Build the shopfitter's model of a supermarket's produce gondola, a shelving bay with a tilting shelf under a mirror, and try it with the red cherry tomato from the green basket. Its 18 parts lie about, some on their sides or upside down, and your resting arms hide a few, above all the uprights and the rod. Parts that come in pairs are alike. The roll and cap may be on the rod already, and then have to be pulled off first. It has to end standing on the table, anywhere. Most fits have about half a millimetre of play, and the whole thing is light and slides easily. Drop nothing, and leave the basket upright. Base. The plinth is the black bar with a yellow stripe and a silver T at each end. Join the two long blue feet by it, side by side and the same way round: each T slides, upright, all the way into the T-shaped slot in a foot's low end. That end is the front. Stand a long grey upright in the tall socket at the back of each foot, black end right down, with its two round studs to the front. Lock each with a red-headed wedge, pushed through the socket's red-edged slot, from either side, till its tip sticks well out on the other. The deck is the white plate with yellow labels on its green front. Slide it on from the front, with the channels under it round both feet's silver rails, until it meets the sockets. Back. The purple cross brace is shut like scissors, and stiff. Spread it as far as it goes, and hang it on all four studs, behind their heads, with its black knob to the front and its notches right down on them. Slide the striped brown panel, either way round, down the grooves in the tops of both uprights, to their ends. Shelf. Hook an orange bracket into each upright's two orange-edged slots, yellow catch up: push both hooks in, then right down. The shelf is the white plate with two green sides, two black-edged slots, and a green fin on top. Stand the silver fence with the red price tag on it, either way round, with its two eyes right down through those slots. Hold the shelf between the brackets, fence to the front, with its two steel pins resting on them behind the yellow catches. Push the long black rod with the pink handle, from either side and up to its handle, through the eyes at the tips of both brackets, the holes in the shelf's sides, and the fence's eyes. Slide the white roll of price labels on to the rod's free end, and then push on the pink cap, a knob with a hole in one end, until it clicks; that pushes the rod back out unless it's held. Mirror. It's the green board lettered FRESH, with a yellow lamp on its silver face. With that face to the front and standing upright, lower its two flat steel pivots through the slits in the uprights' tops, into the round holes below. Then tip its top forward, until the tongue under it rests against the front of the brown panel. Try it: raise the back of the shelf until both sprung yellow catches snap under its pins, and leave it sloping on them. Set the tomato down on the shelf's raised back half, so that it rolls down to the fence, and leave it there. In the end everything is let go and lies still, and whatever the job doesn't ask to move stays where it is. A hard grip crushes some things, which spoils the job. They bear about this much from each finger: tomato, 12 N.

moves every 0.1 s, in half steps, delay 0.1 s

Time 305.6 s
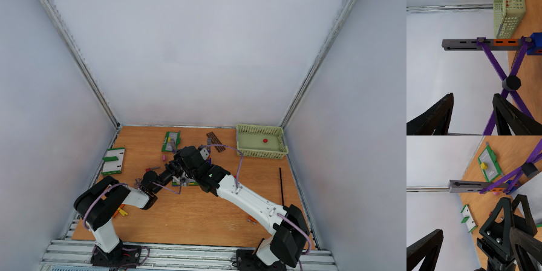C550 R474656351454558567549579464074 L476674358571492570502600509045

R521468577507490462500 L484424386505524518500
R529464625524484464500 L481460383496522522500
R536454653535480468500 L480490391488522524500
R538440656544476467500 L481540451458508523500
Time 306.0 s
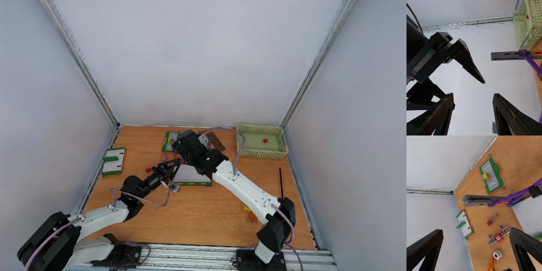C550 R477650363460560569559575470074 L472653342576484562505598520045

R536426653551474468500 L482582505429496520500
R544418651556474465500 L481614553402482516500
R553414651561474465500 L474614578389472509500
R569416647561478461500 L452600580389458500500
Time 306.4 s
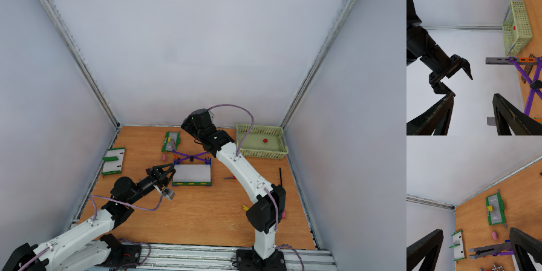C550 R486642388462549578571569491074 L469655338577500563502600498045

R580420641561480458500 L438594570389450496500
R575462619549480451500 L428590552392446494500
R569504599537480446500 L422592542392442494500
R554574571513478443500 L414588526394436493500
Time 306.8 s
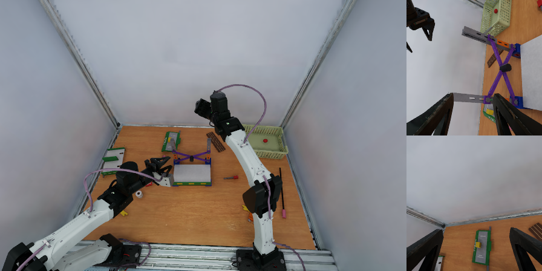C550 R501633410466536587584554511074 L461661348564528572511589456045

R543622554496476441500 L406586512396432492500
R537654535485472442500 L399578493400428492500
R540674524476472443500 L394574480404424495500
R546686509471470445500 L392566463407422495500
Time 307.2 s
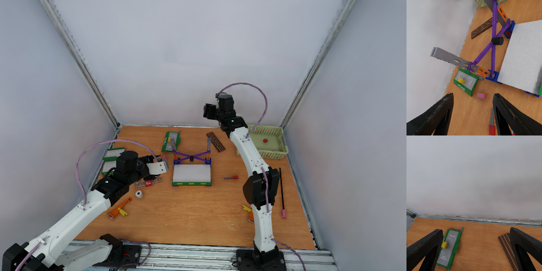C550 R509648418468544584593530519074 L449667352544554572535563431045

R553696501464472446500 L389558450410418496500
R560704488461470448500 L379552440411418495500
R560706477458466452500 L374548434411418495500
R555698464457464457500 L371548437416426488500
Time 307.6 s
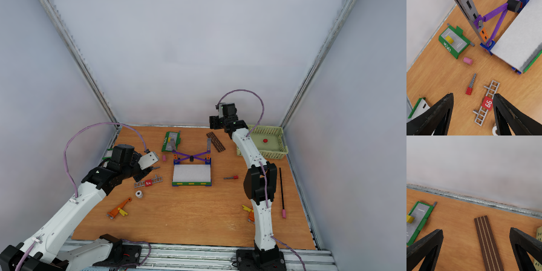C550 R519676419473565571595507529074 L432670348521578559568532434045

R552688454457464462500 L377546444419434480500
R536664444457468471500 L406542448434452479500
R520644435458472477500 L443532453447468476500
R505620445466480487500 L483522459463488481500
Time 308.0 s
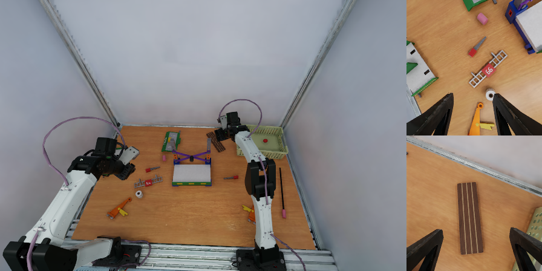C550 R528698414477580556591498541074 L413673344510591540588510454045

R497606456472486490500 L502514470475496486500
R494588472479490495500 L507512478481500490500
R492574481483494498500 L508510485485502492500
R492556484487496500500 L506510486486502494500
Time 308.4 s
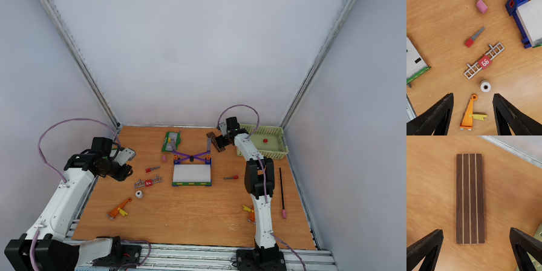C550 R528707411478585549589497546074 L413674342513592536589505455045

R492540486489498501500 L505510488486502496500
R492530489492498502500 L502508490488502495500
R492528489492498502500 L501506493492500498500
R493526490492498502500 L500502496
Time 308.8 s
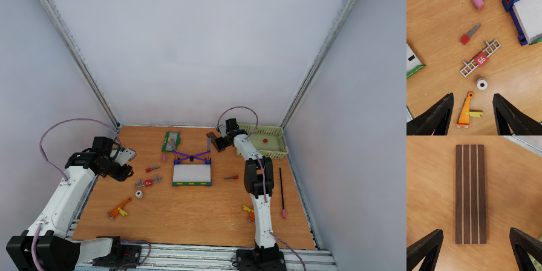C550 R528710410478586547589498546074 L413675341515594531589500455045

R492526489492498502500
R493526490494498501500
R494522492494498501500
R494514494
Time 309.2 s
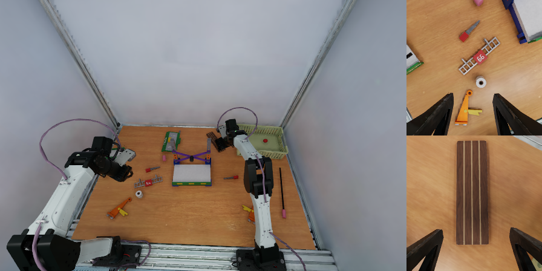C550 R528712410477586545589499546074 L413675340516594530589499455045

R496504497
R496496497
R497492499
R497492499
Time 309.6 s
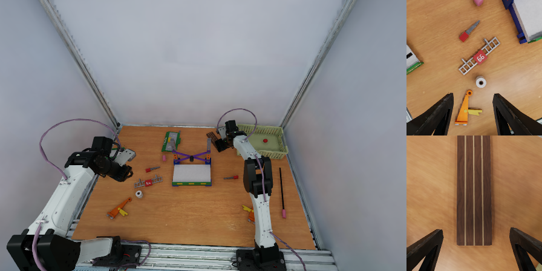C550 R527714409477587544588500547074 L413675340516594530589499455045

R497492499
R497492499
R500492500
R500492500
R503492501
R503492501
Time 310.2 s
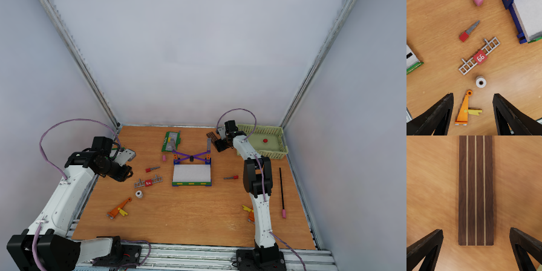C550 R527714409477587543588500547074 L413675340516594530589499455045

R501492502
R502492504
R497504511
R495516516
R493522520
R493524520
R492530518
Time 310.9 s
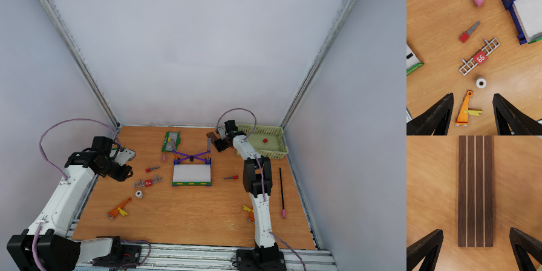C550 R527715410477587544588500547074 L413675340516594530589499455045

R492530518
R491526521
R492524523
R492524523
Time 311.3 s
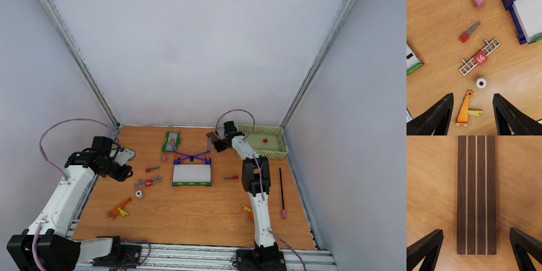C550 R526718410477587542588501547074 L413675340516594530589499455045

R492524523
R493520520
R494516519
R496510518
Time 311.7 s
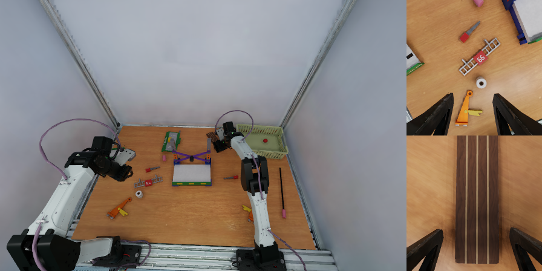C550 R525720411476588542588501548074 L413675340516594530590500455045

R496508518
R497508515
R497508515
R498510513
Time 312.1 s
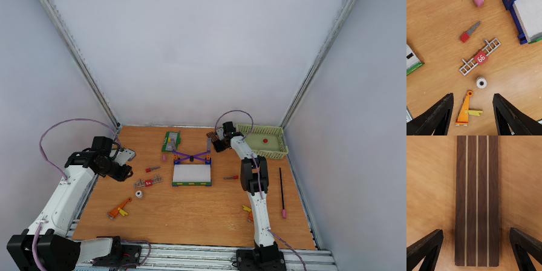C550 R525721412476587543588500548074 L413675340515594530590500455045

R498506510
R499500507
R502498504
hold
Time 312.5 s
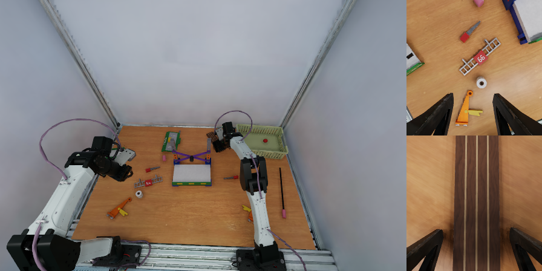C550 R525721413476587544588500548074 L413675340515594530590500455045

hold
hold
R502500499500500500460
R502500499500500500460
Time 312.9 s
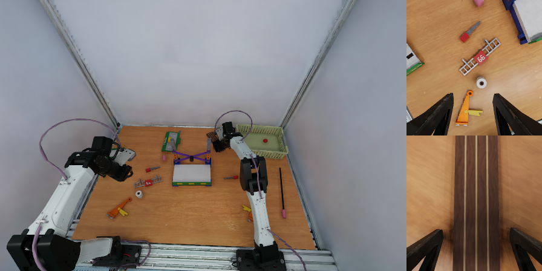C550 R525721413476587544588500547067 L413675340515594530590500455045

R502500499500500500460
R502500499500500500460
R502500499500500500460
R502500499500500500460
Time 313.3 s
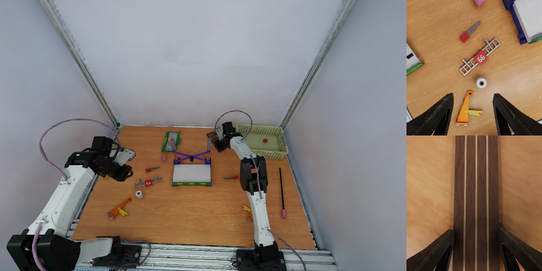C550 R525721413476587544588500547049 L413675340515594530590500455045

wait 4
R501488497 L509500520508496494500
R501474497 L517500541516492487500
R501456497 L534492580530482468529
R501438497 L551486609540474451529
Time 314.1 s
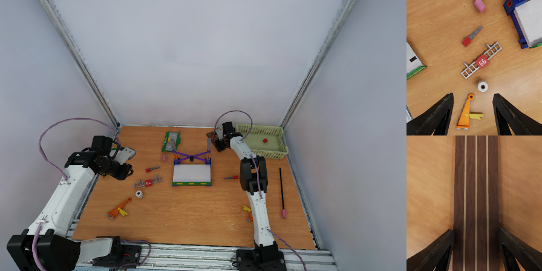C550 R525721413476587544588500547049 L413674343516592535590501457050

R501426497 L569470624545468431519
R499422498 L580450632546466416500
R500420496502500504490 L588422625546472403500
R499412494504502507490 L594404615545478397500
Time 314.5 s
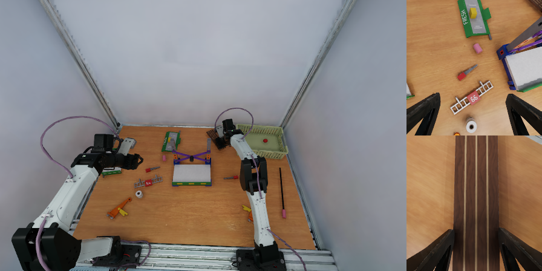C550 R525716414476587544588500547049 L420671359531577556594483471074

R495374491512504518490 L596388594539490391500
R492332489518506529490 L597376575535500388500
R486282482525506539490 L594368545529516389500
R482258475527506547490 L592362519526528391500
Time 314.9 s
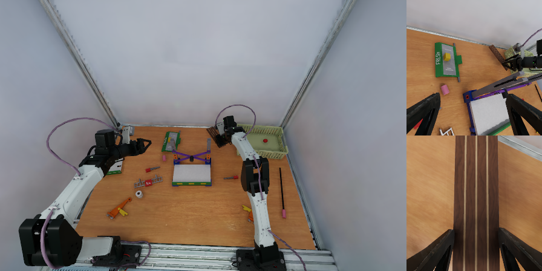C550 R524705413473584547589503546049 L432659374554545571580446473074

R481266460526504549490 L589366484520542401500
R480286450521504552490 L586372456514554408500
R477306435518500551490 L580390425509564423500
R472310431518498551490 L573408404505572434500
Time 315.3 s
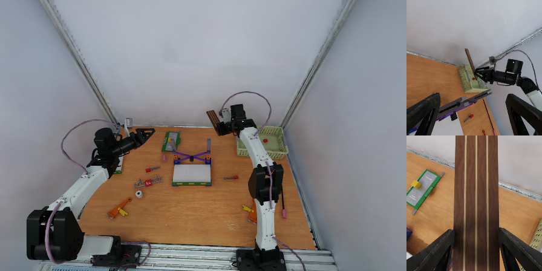C550 R521672409459570559589515544049 L443643375576508565543419459074

R473310419518496551490 L573444374498576449500
R475306411520494550490 L576472355493578461500
R477308399520490550490 L574502333488578473500
R477312390519488549490 L568518323486576482500
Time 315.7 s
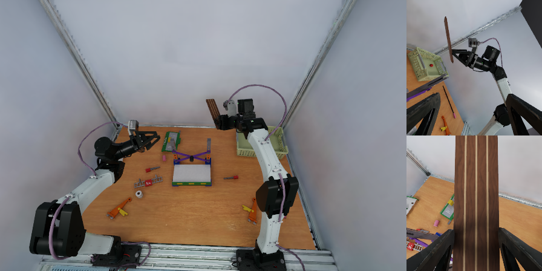C550 R517646398446554564584530545049 L454635360592486537505412454074

R472328376517486550490 L555524344486562491500
R469340369515484549490 L545522367489550497500
R449378366509482550490 L538510414493532499500
R431404371504480550490 L532500446497518499500
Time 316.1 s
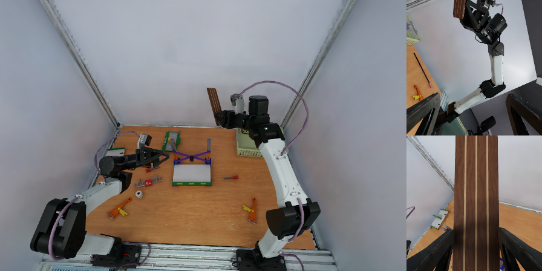C550 R515622381434536566575543551049 L464639340598482508486409462074

R395468379493480551490 L525496471499508498500
R372514392484480551490 L517496484
R372548396478484553490 L509500495
R383554399476490553490
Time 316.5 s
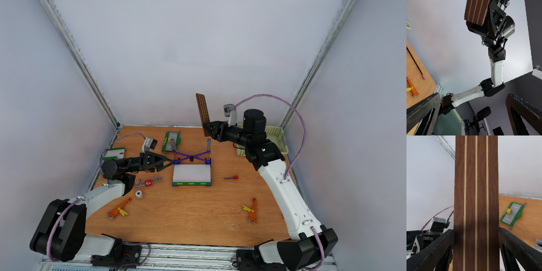C550 R499621361421524557557561555049 L468638334598482501483409463074

R408550393477496555490
R424536384479498559490
R448524382482498560490
R463516388482498560490
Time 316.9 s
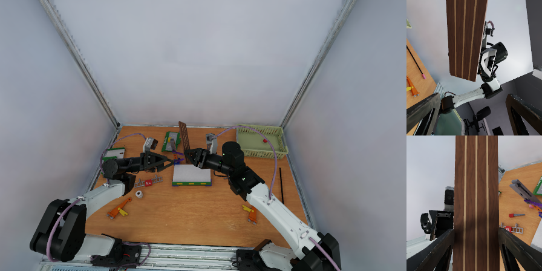C550 R482639341413518546540580544049 L468639335598482501484408464074

R482502419486500550490
R493488445490502541490
R501470477498504530490 L500506500
R505468493502504521490 L500504500
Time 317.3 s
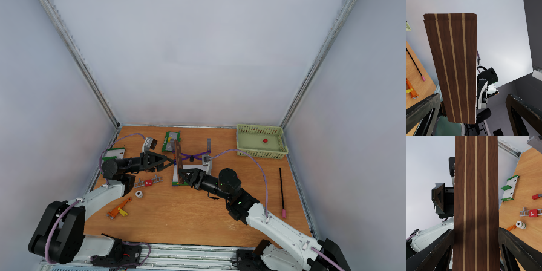C550 R477645327410506543523591535049 L468638335598481503483409463074

R506474499505504513490
R504482500505502509490
R504490498505502504490
R504492498
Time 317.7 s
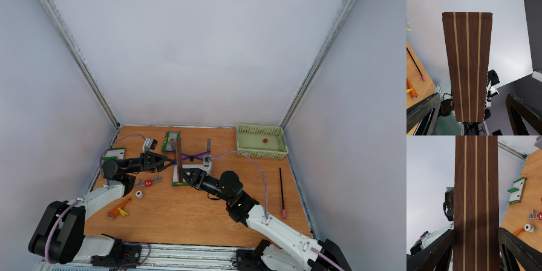C550 R477642326410501544518592535049 L468638335598481503483408464074

R504494498
R504496498
R501496497
hold
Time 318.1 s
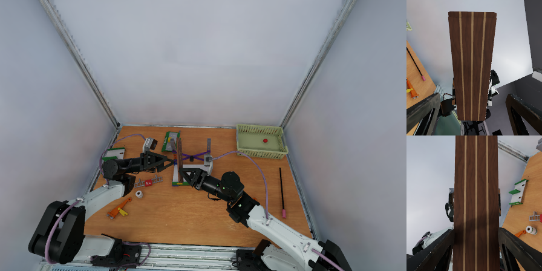C550 R478641326410499544517592537049 L468638335598481503483408464074

hold
hold
L516496500
L530494500
L539492502
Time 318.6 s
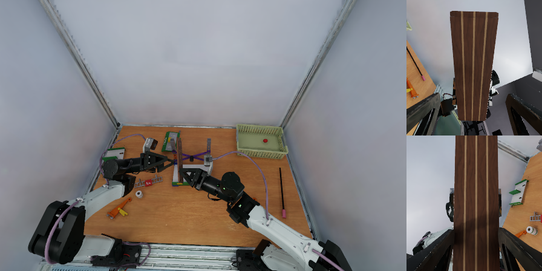C550 R478641326410499544517592537049 L470639334598481502483408465074

L529490507
L523484513
L519482515
L520480512506498499500
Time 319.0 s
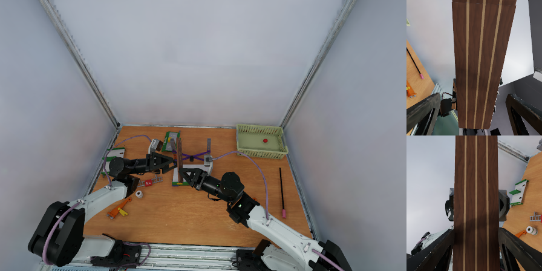C550 R478641326410499544517591537049 L474639334598482502484407466074

L521480509506500499500
L519482510
L521486509
L519488510
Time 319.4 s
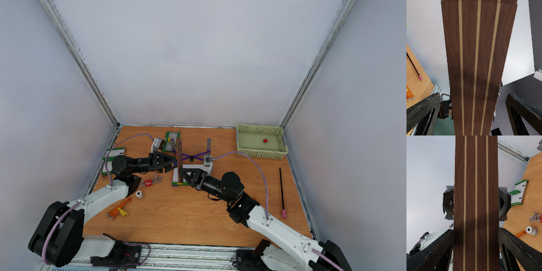C550 R478641326410499544517591537049 L477638333598482501483408465074

L514490513
L509492513
L505492513
L504492512
